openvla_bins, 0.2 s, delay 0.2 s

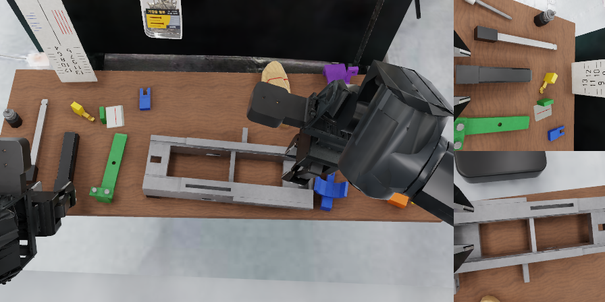R 108 23 799, -29 37 88, 18 -89 43, 37. L -292 68 835, 1 -26 97, 100 1 -1, 45. Camera 936, 0 -42 -91

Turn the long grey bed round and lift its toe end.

118 127 129 128 125 98 68 128 128 128 128 128 128 106
